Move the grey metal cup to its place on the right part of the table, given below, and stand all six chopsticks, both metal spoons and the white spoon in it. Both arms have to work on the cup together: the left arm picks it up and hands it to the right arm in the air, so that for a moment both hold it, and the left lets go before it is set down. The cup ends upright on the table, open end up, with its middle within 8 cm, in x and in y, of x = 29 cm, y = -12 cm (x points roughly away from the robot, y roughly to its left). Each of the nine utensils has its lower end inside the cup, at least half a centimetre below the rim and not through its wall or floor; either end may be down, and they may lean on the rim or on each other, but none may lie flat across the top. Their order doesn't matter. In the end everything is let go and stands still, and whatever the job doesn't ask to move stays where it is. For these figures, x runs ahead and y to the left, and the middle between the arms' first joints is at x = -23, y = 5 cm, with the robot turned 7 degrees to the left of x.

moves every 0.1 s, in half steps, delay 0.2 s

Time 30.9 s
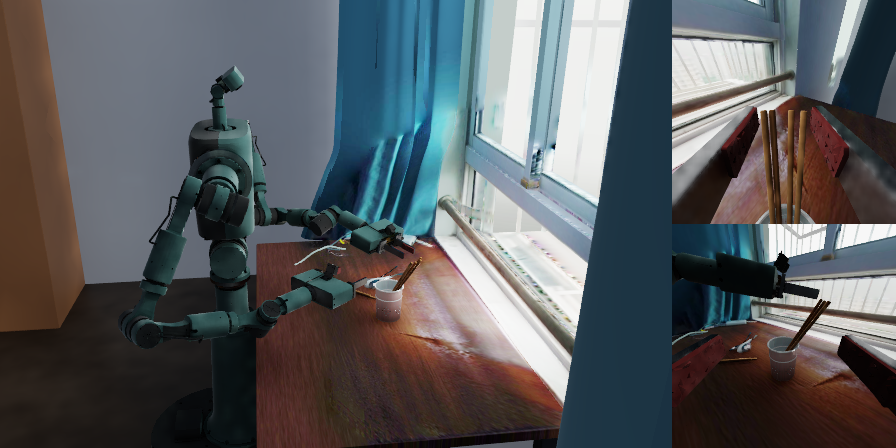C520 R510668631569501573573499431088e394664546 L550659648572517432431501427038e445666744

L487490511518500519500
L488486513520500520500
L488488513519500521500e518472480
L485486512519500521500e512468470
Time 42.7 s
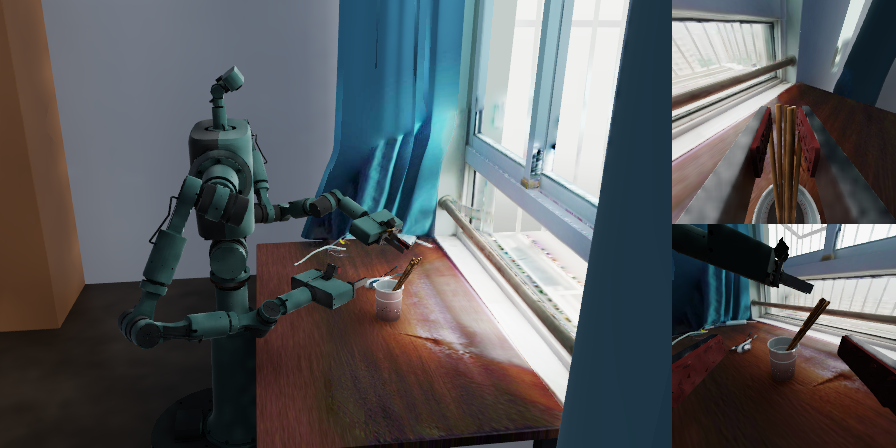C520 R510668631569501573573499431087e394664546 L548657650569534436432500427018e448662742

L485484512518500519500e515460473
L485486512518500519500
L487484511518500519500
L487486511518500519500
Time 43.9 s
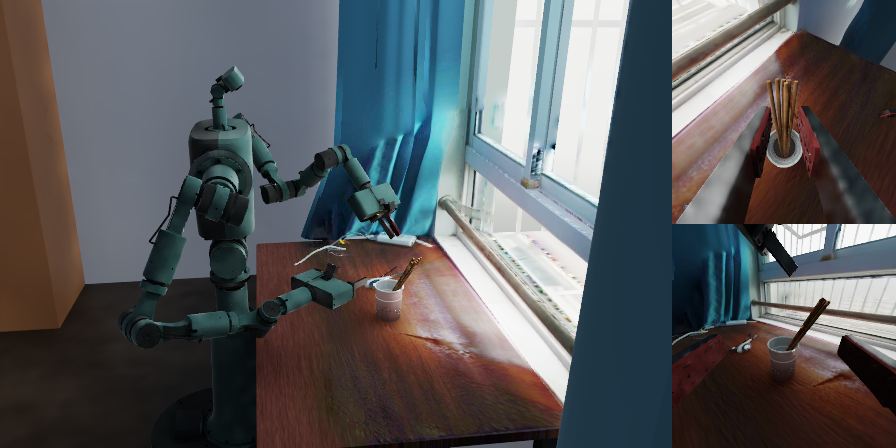C520 R510668631569501573573499431087e394664546 L542650656551571452431501428018e462639735

L505506507499496503500e500498500
L522520530497484510500e503498503
L542540559496468519500e507498508
L556560586495454527500e509498514
L561574610493444533500e513498517
L557584628491436533500e512500521
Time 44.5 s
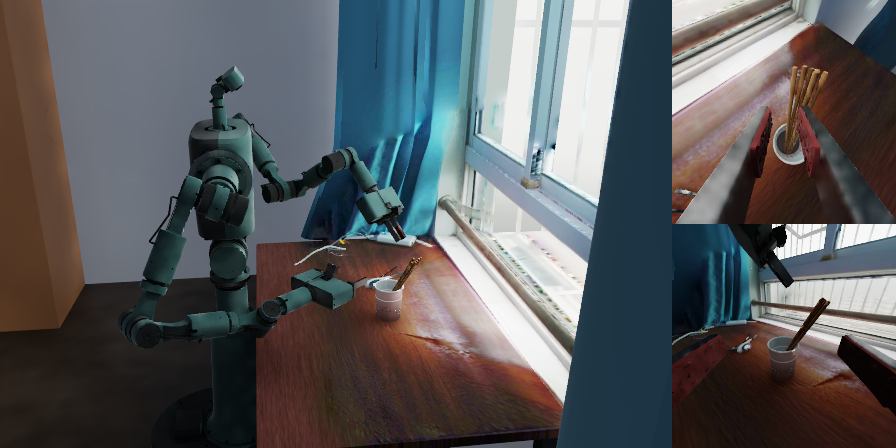C520 R510668631569501573573499431087e394664546 L548657665551576459445492417018e462639736

L546594639490428536500e512500521
L531596640491426538500e514496520
L515596637491426538500e514492520
L501592628492426535500e512494521
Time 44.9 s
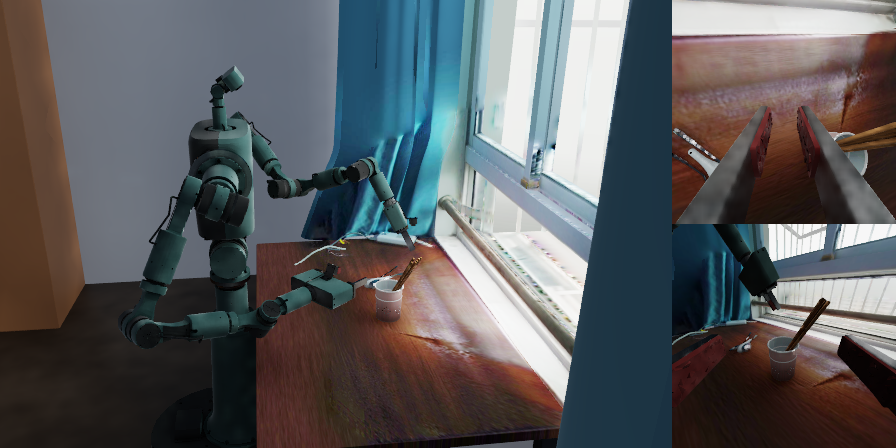C520 R510668631569501573573499431087e394664546 L559676693544587478497476403018e465639740

L487586614493430533500e512494519
L476574595494438528500e510494515
L471562577495446526500e508494514
L472548557495456521500e509492514
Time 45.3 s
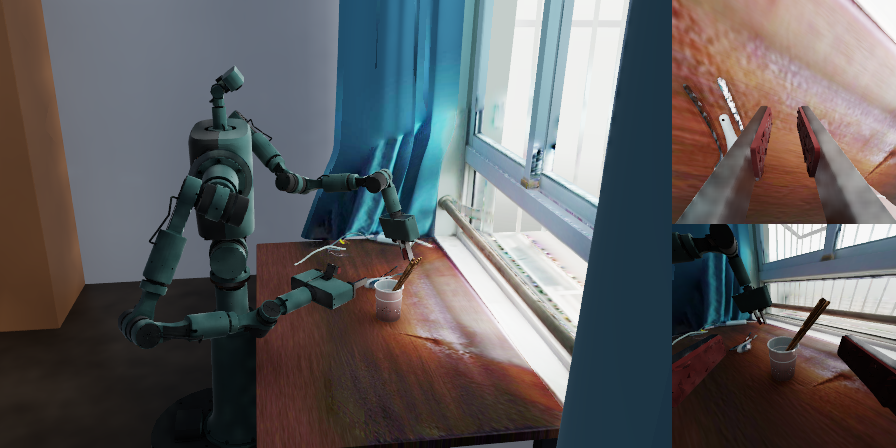C520 R510668631569501573573499431087e394664546 L558697720528596492554477419018e467638744

L480532537497468514500e505494509
L486520520499482509500e504496505
L496506506500494504500e503496503
hold
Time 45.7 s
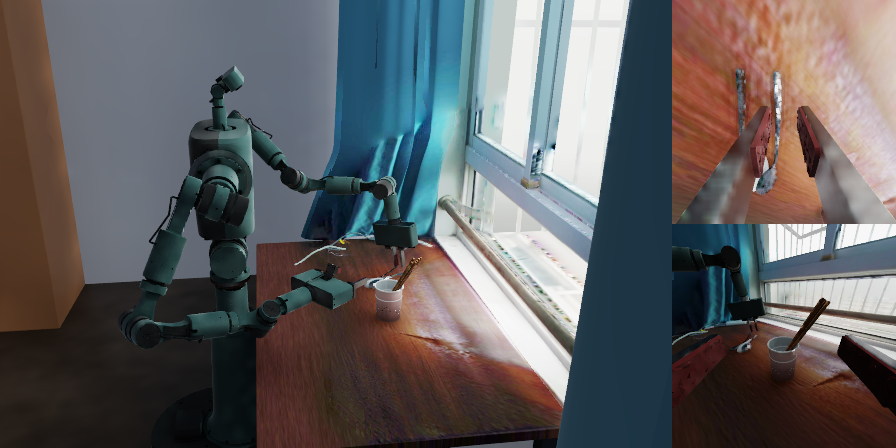C520 R510668631569501573573499431087e394664546 L553706731516599495578485440018e468637747

hold
hold
hold
L501510502500502500500
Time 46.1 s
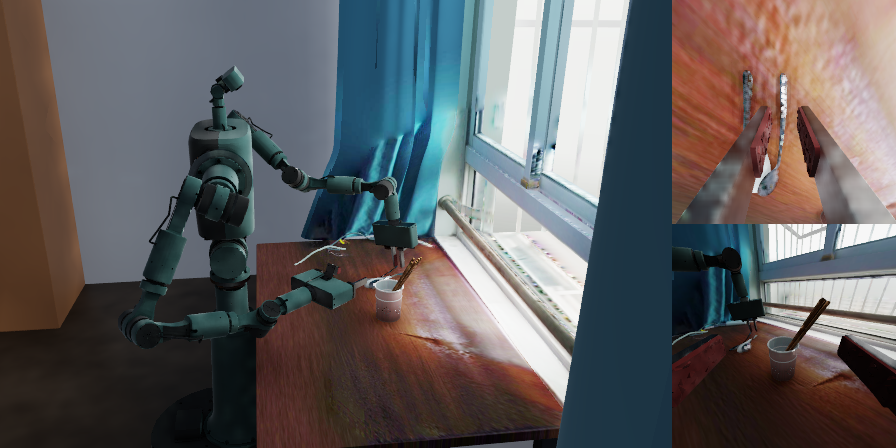C520 R510668631569501573573499431087e394664546 L552707732514599496579486441018e469636747

L503522501
L504524499500502500500
L504524499500504500500
L504522500
L504522500
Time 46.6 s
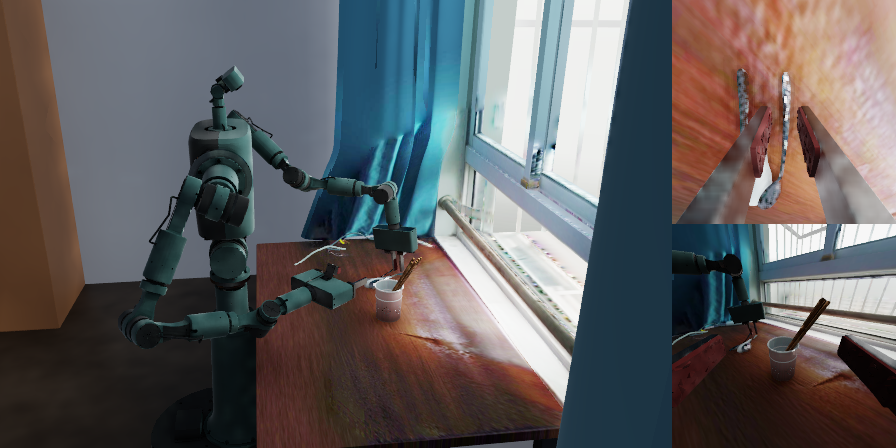C520 R510668631569501573573499431087e394664546 L552711731514599496578486440018e470636749

L502514499
L503506501
L502508499
L502508499
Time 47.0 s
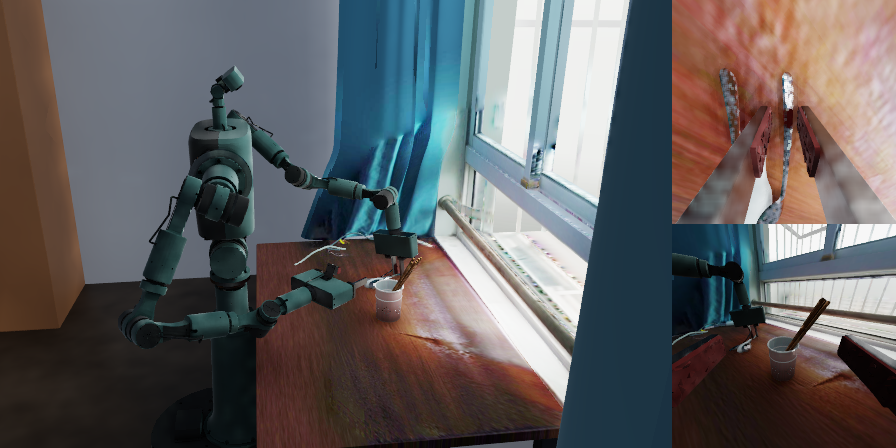C520 R510668631569501573573499431087e394664546 L553715731514599495578486439018e471635751

L503506501
L503502501499500498482
L502500499499500498482
L497502499500500500493
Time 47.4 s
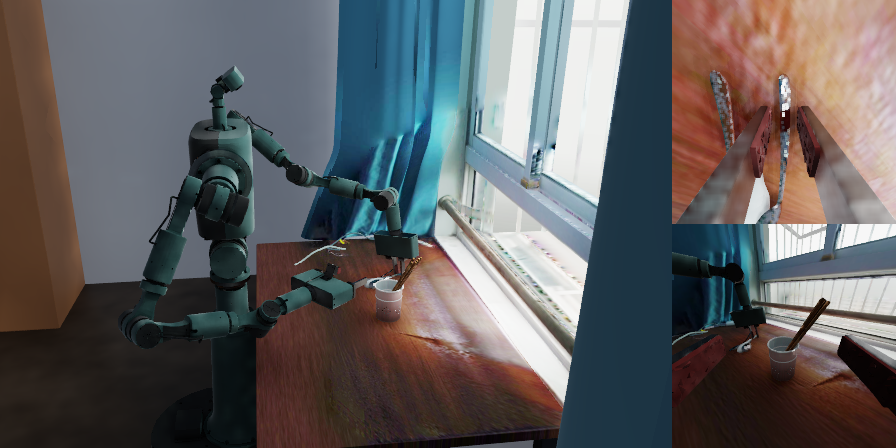C520 R510668631569501573573499431087e394664546 L553716731514599495578486439013e472634752

L500500500501500502493
L500502500501500502494
L503486501e493506494
L500476500
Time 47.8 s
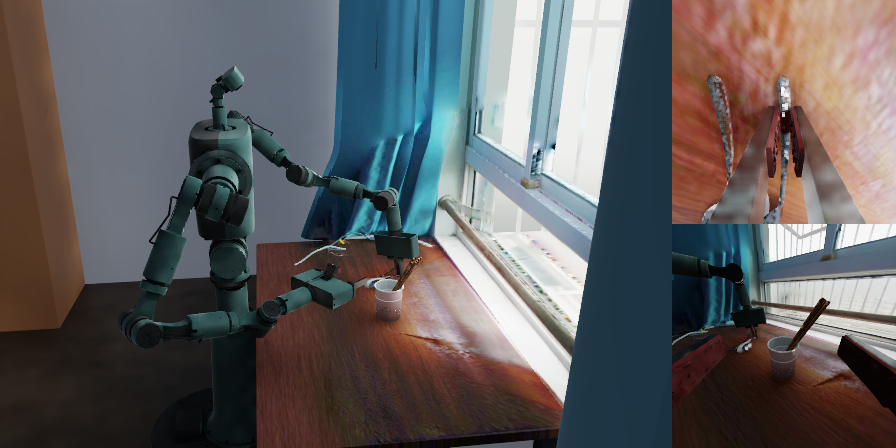C520 R510668631569501573573499431087e394664546 L554716731514599496578486439007e472634752

L497476499
L499474498
L499474498
L500474500
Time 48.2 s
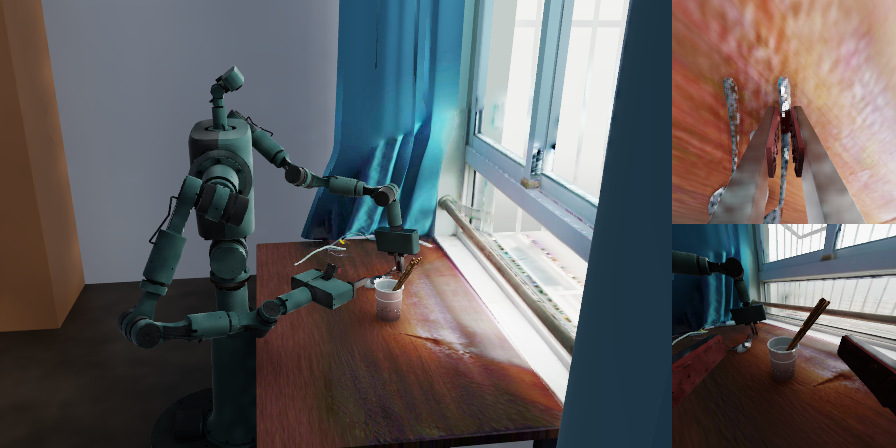C520 R510668631569501573573499431087e394664546 L554712732514599495578486439007e472635751

L500486500
hold
hold
hold
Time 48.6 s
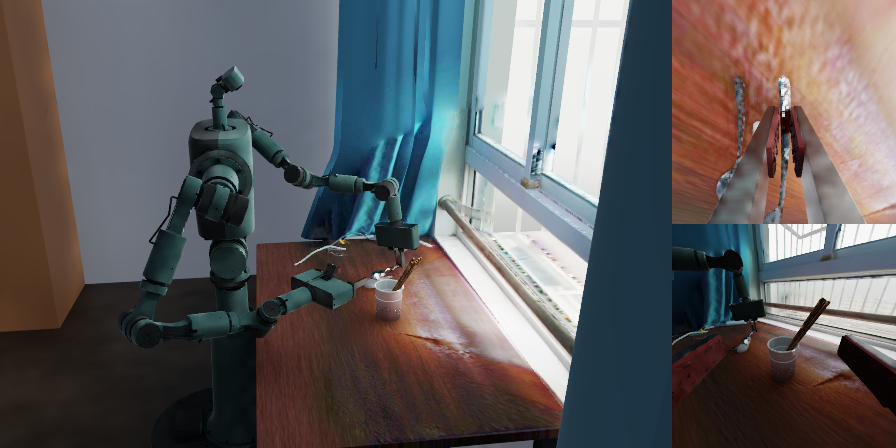C520 R510668631569501573573499431087e394664546 L554708731514599495578486440007e471635750

L506498500501502497494e497504499
L522488500503506490494e497508499
L540478500506514481494e496514501
L558466495509522473494e497516503
L568454487511528466494e496518506
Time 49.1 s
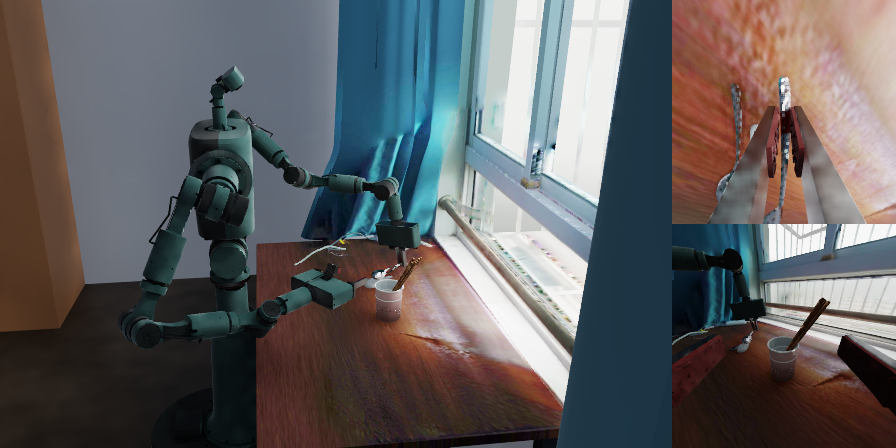C520 R510668631569501573573499431087e394664546 L557706732519598497575483436007e471635750

L574438470512536459494e496522506
L568428449514542458494e495522508
L557420425515546456494e497522508
L541412399517552453494e491526505
